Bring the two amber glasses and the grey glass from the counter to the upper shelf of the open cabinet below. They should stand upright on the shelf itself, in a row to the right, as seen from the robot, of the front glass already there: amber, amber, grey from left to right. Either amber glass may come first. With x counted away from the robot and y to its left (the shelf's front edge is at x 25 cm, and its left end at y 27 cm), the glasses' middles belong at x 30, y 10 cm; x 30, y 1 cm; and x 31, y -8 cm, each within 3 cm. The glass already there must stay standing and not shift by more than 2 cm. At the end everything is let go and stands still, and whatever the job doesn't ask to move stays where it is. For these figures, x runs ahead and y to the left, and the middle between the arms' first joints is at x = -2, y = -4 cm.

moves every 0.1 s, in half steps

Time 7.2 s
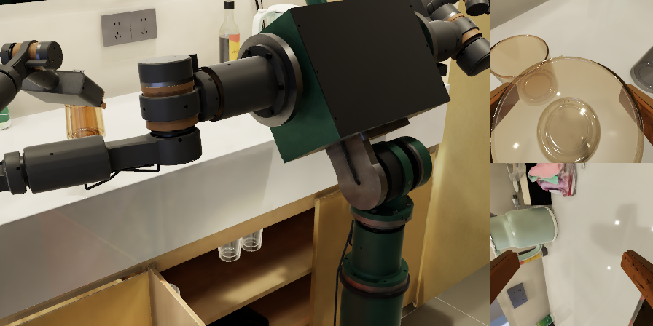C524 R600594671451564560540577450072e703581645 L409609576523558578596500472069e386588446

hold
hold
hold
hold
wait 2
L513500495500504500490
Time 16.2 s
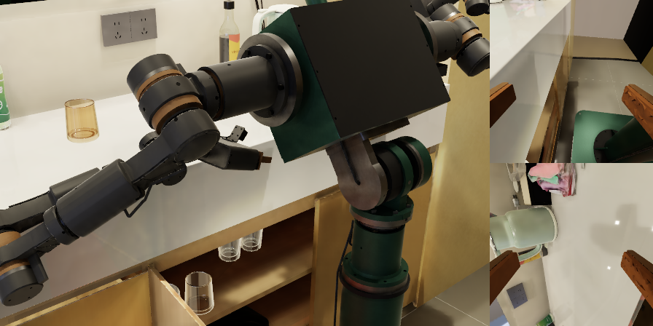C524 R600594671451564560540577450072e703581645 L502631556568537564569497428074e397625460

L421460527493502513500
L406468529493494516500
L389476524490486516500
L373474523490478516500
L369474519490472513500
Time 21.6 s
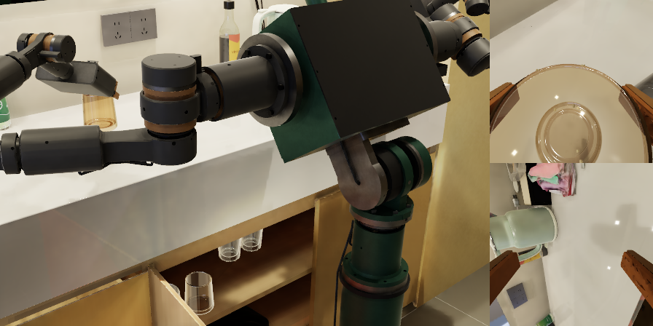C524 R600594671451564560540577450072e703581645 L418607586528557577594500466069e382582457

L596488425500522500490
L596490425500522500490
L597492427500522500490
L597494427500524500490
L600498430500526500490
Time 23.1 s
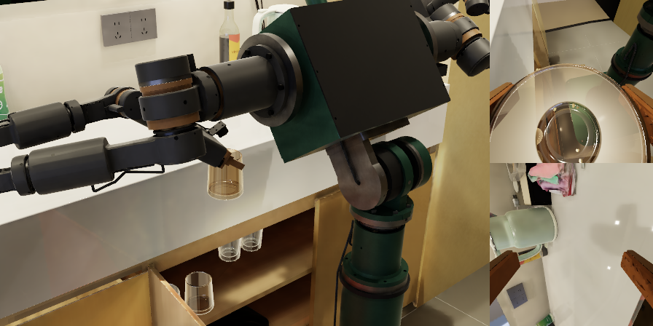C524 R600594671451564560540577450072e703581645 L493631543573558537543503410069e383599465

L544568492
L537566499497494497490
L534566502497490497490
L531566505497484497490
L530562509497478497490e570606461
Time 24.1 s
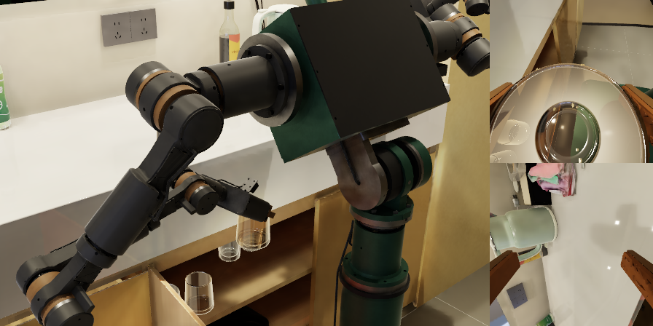C524 R600594671451564560540577450072e703581645 L506666553550557565579502438069e422645449

L525576532498450496490
L521590536497448497490
L517602543497444497490
L508608546497446497490e679516469
L503610547498448496490
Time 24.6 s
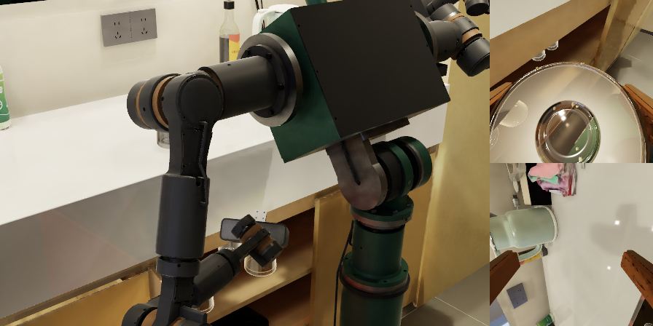C524 R600594671451564560540577450072e703581645 L507693566511557582599501486069e465655438

L493610551499452499490
L487608554499460499490
L475604559499462499490
L468598563500464500490
L458586570500462500490e523530610
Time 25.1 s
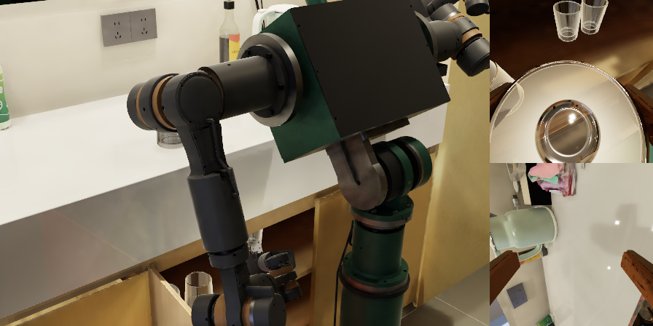C524 R600594671451564560540577450072e703581645 L501722581480558579597499525069e489659455

L448578578500458500490e517526627
L441548579501456501490
L440526575501454501490
L451512563503464500490
L459504552501474501490
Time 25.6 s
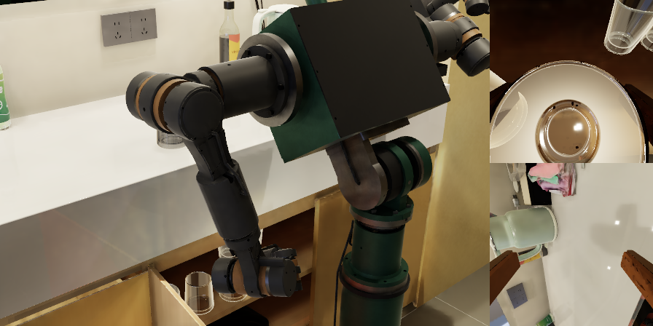C524 R600594671451564560540577450072e703581645 L485733598451558565580500560069e494661484

L474508530500486500490
L490512516e488500530
L496514504e488502519
L499510504
L499506501
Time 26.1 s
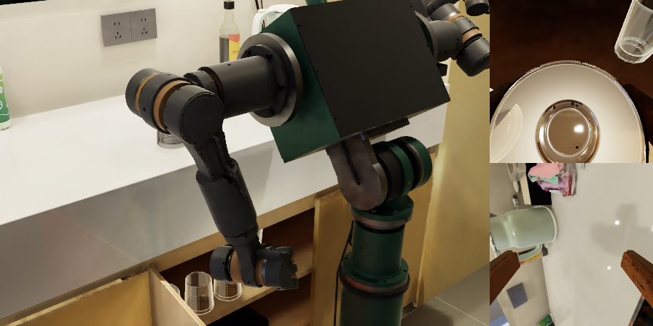C524 R600594671451564560540577450072e703581645 L483736602448557563577499564069e493661492

hold
hold
hold
L501500499500498500514
hold
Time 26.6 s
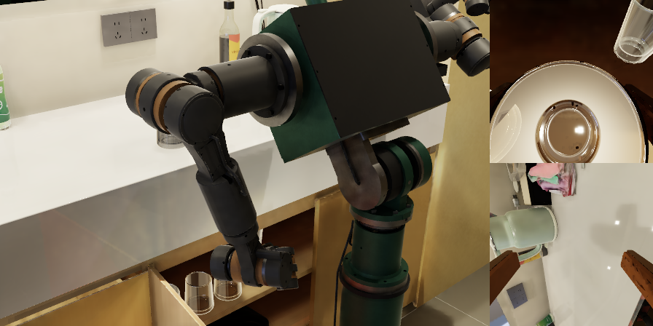C524 R600594671451564560540577450072e703581645 L483736602448557563577500564073e494661491

L506498494
L511494488
L523488473
L533484460
L545474444500508500500
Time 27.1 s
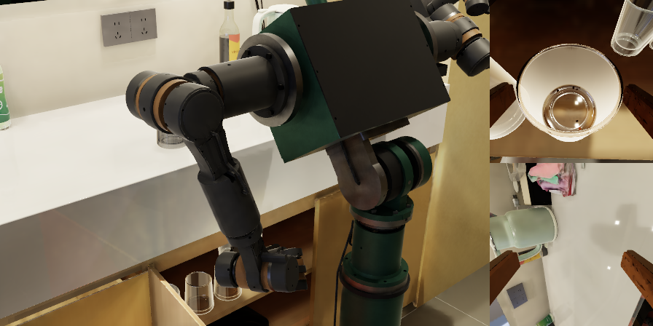C524 R600594671451564560540577450072e703581645 L488732595448557564578499563074e495661484

L553462432501514501500
L553444424501526501500
L552424425504540501500e449498371
L546412425507542501500e429492377
L542408430506544503500
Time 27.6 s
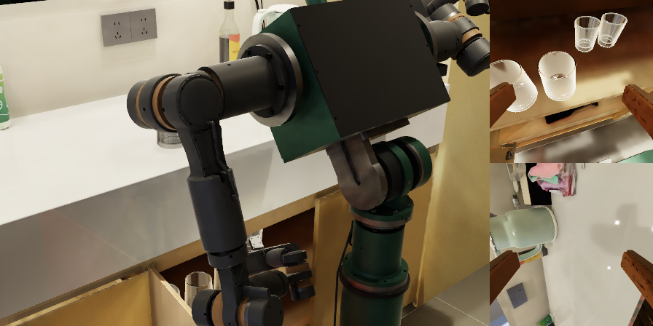C524 R600594671451564560540577450072e703581645 L502712577471552580594500534074e485659454

L532400440507544504500
L525396444509544503500
L516390454511544500500e401476436
L510386463514542500500e391480457
L503382470514540500500
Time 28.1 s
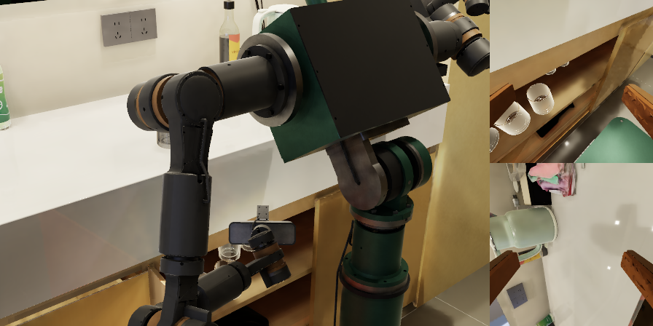C524 R600594671451564560540577450072e703581645 L508681565508543590600499492074e462652435

L498382473514538500500
L495380476516534498500
L494382475514534497500
L490382479513536495500
L483380486513534495500
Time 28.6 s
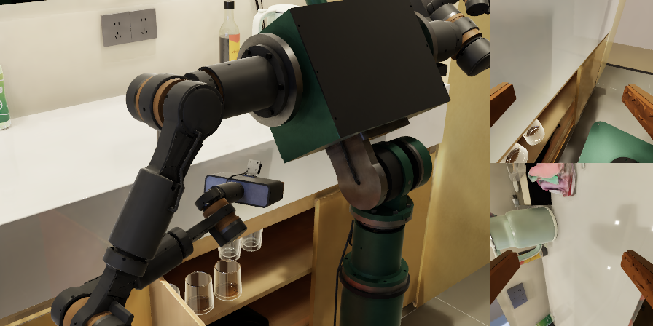C524 R600594671451564560540577450072e703581645 L508647558541530586591499457074e432645437

L470390502510532498500
L462400514506530500500
L451412525503522503500
L446424534502516504500e389420585
L440430537500510508500e403406573
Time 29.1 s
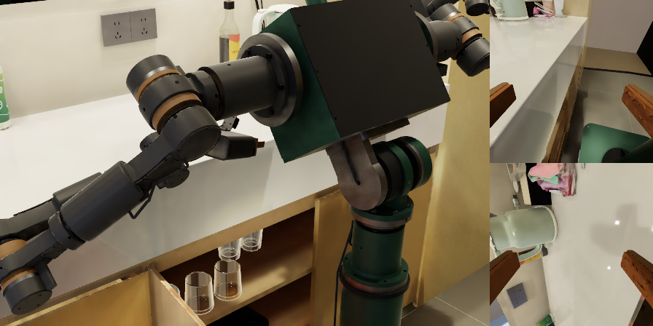C524 R600594671451564560540577450072e703581645 L498624562561528574578497437074e399628459

L436434538497506509500
L430438536495500511500
L424444533492494514500
L424450530492492514500
L419456528492490514500
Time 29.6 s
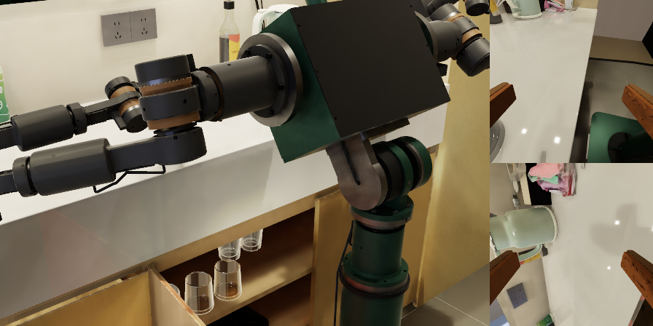C524 R600594671451564560540577450072e703581645 L480610569557541572579498438074e382597466

L413466525490488513500e488416472
L409474521489486512500e498440468
L411486515489488509500
L413492514489490509500
L424498510490492507500
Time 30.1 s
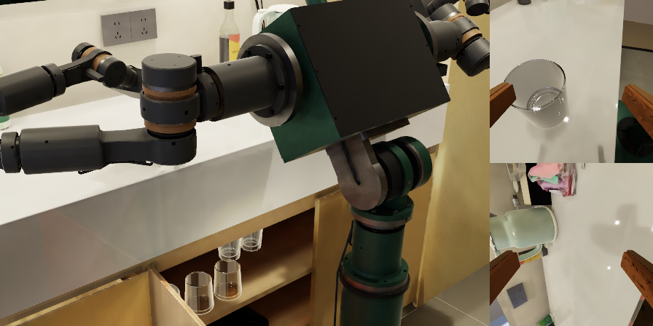C524 R600594671451564560540577450072e703581645 L457606573546554571584499446074e382582459

L437500509493496507500
L456500505494498503500
L473500505
L487502502
L496502502
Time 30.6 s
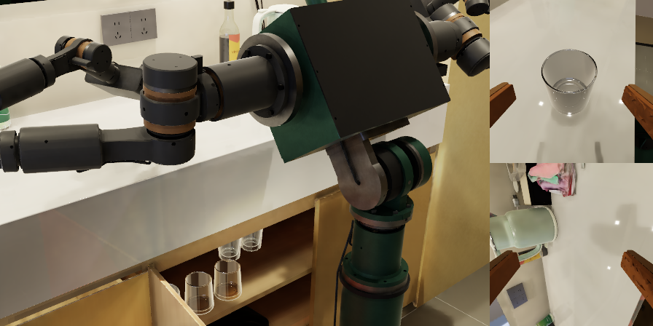C524 R600594671451564560540577450072e703581645 L448606574544556570585500447074e382581457

hold
hold
L503512506
L505524513
L516542526
L526554539
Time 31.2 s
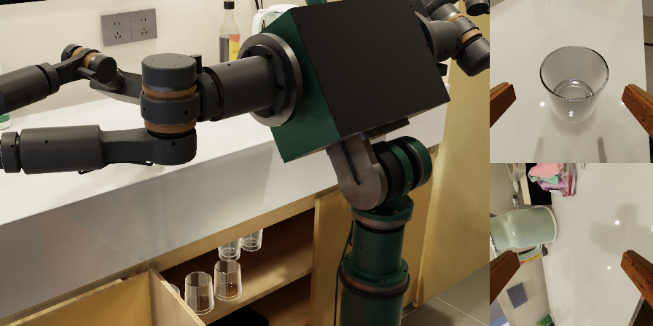C524 R600594671451564560540577450072e703581645 L450612579543556571585501448074e381582461

L529544539
L526528536
L522516532
L519510526
L515506522
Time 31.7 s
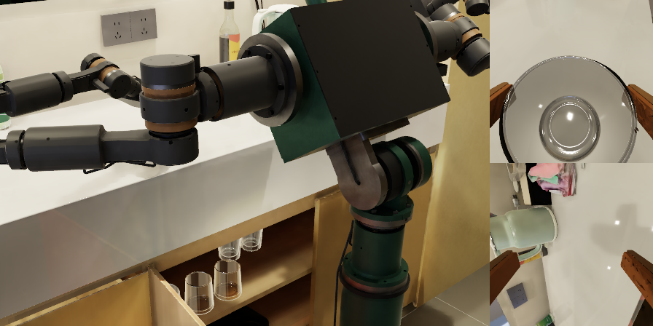C524 R600594671451564560540577450072e703581645 L456617587543556571585500447074e380585474

L510504518
L506502508499500501460
L503502503499500501460
L500490503500500500460
L499480501499500499460
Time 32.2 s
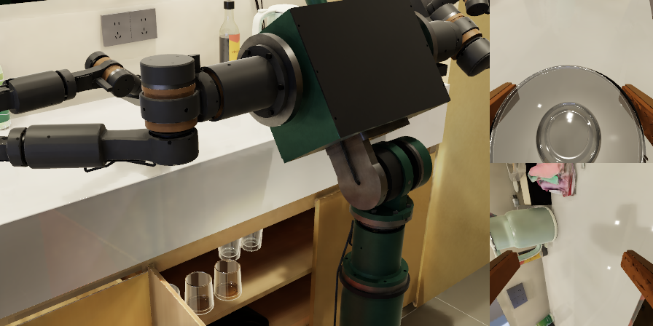C524 R600594671451564560540577450072e703581645 L458617589544557570585499447069e379585478

L499466501500500500460
L499454501
L499464501
L500478503
L500492503
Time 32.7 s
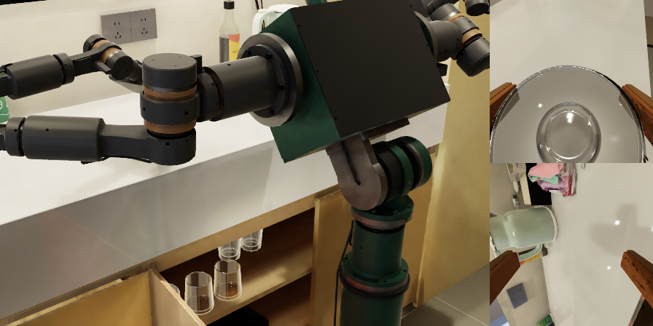C524 R600594671451564560540577450072e703581645 L457609589543557570585500447069e379580478

hold
hold
hold
L508500488499502501490
L516500477499506501490
L537494452500514500490
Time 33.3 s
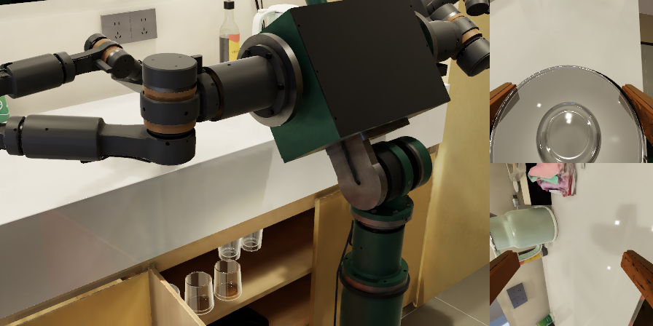C524 R600594671451564560540577450072e703581645 L461609585546558567583500444069e379579477

L555492431500518500490
L566494413500522500490
L574496402500528500490
L574510399500530500490
L572522401500532500490
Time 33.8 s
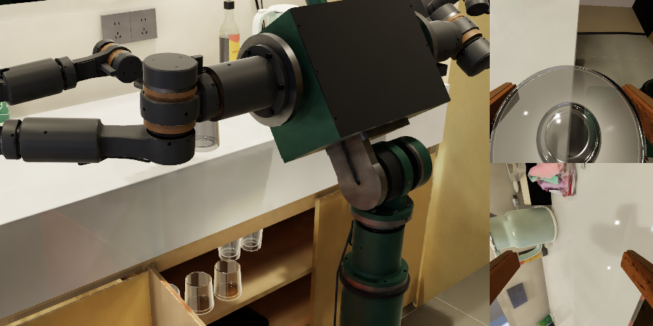C524 R600594671451564560540577450072e703581645 L480610559561558554566500425069e380580470

L566552413500534500490e505550483
L559578424500536500490e507570493
L555596439497528497490
L550604456497520497490
L546596469497510497490
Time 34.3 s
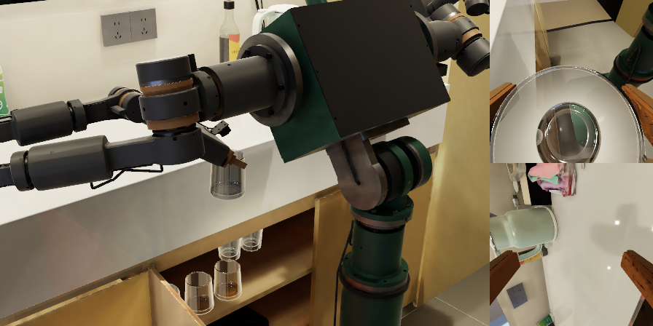C524 R600594671451564560540577450072e703581645 L494632544572558538545502411069e383598468

L541584481
L538576489494494497490
L535574498494488497490e553614476
L536570506497482497490e571618460
L536572512497474497490
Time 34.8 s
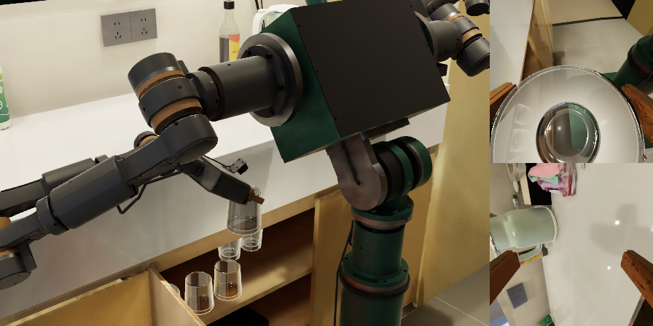C524 R600594671451564560540577450072e703581645 L502652545567558546555502416069e397626462

L533572520498468496490
L533572526498464496490
L532580536497458497490
L534584543497452497490
L535592550498446496490
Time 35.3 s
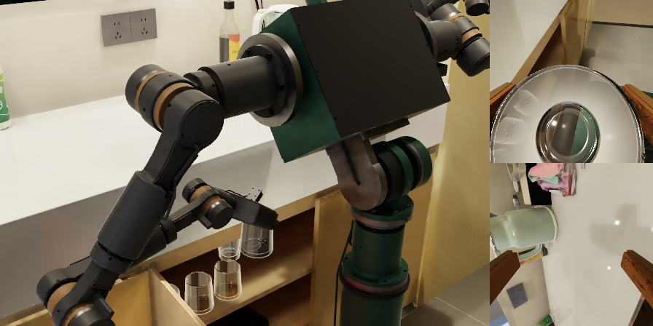C524 R600594671451564560540577450072e703581645 L508674557543557570584502446069e430650449

L537598557497444494490
L535604559497446497490
L533602564499448499490e691522494
L527604567497454497490
L522602570498458496490
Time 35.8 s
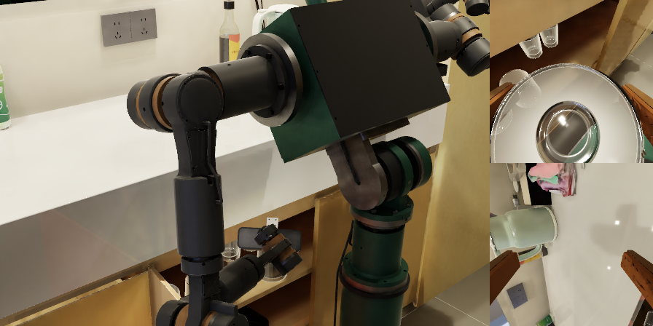C524 R600594671451564560540577450072e703581645 L515702575506557582600500493069e476658448

L509598578500460500490
L503596581500464500490
L492588589500464500490
L483582594500462500490
L471558600503460500490
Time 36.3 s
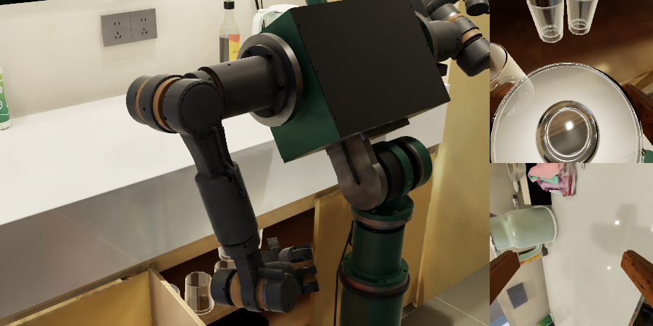C524 R600594671451564560540577450072e703581645 L512729598476558578595499531069e495660477

L459540601501458501490
L457518589501462501490
L458502576501468501490
L470506552500482500490
L482512530501492501490
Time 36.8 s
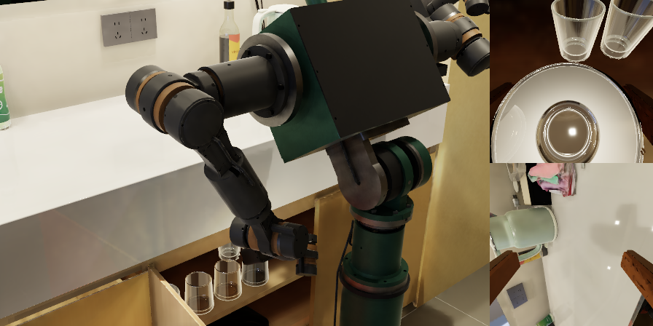C524 R600594671451564560540577450072e703581645 L501734616454557568582499557069e503653509

L489512514
L496506507
L499506501
hold
hold
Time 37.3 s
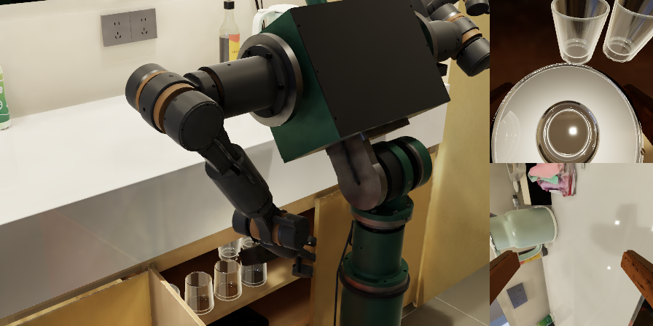C524 R600594671451564560540577450072e703581645 L501735618453556568582499557069e504650514

hold
hold
hold
L501502499499500499514
hold
L505500491
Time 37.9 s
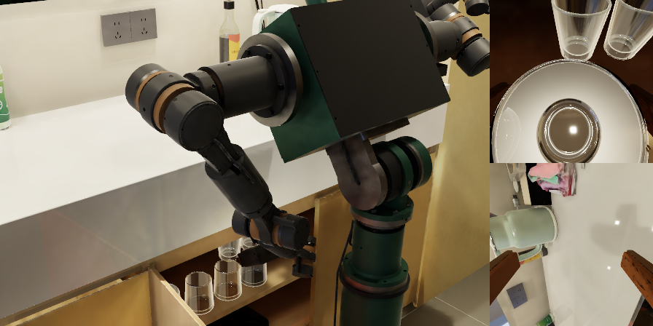C524 R600594671451564560540577450072e703581645 L501736617453557568582499557075e504651512

L510494487
L522488468
L531484453
L541482440500512500500
L548476432501524501500
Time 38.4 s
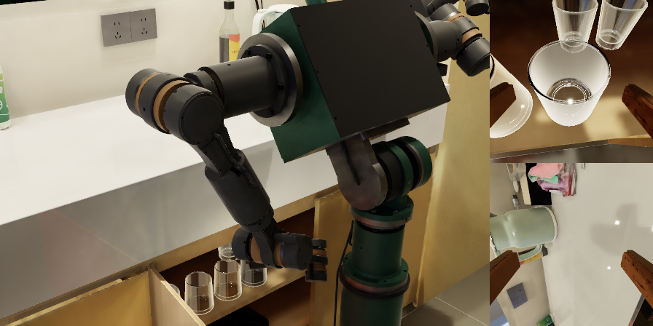C524 R600594671451564560540577450072e703581645 L508731607457556571585500552074e502656497

L541474434504538501500
L535470443507552501500
L523474450507548504500e410528406
L517478459506540503500e415518436
L512484476504528501500
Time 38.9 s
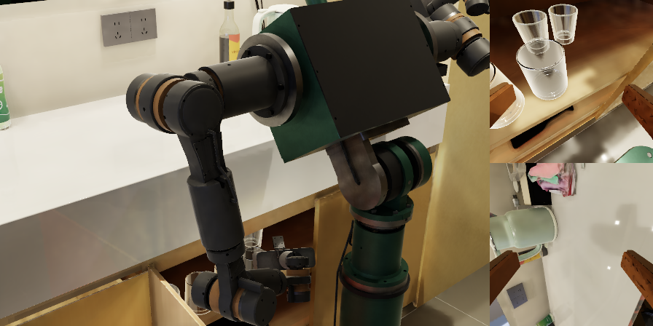C524 R600594671451564560540577450072e703581645 L517724594489551585599500513074e486663472

L504492484503516500500
L503496494501508501500
hold
hold
hold
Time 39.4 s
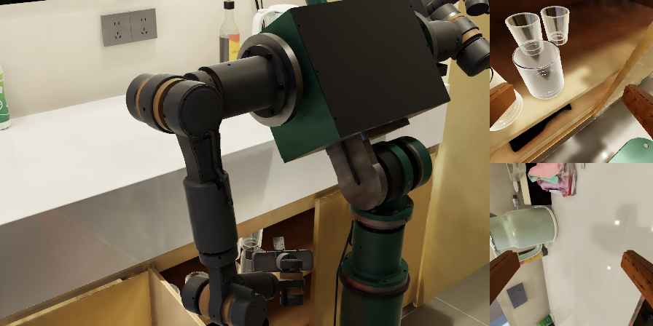C524 R600594671451564560540577450072e703581645 L518723593494550586600500507074e482664469

hold
hold
hold
hold
hold
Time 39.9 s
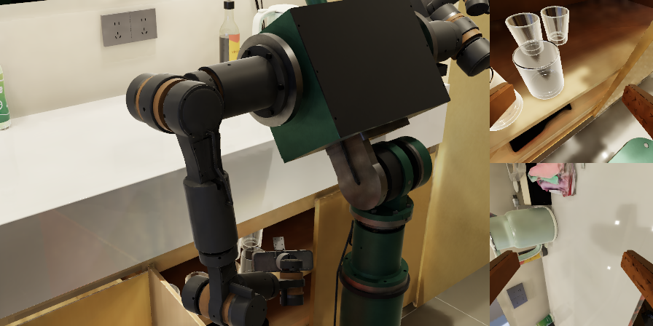C524 R600594671451564560540577450072e703581645 L518723593494550586600500507074e482664469

hold
hold
hold
hold
hold
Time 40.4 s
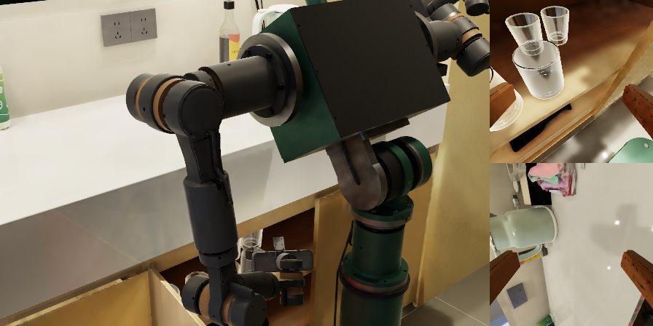C524 R600594671451564560540577450072e703581645 L518723593494550586600500507074e482664469

done
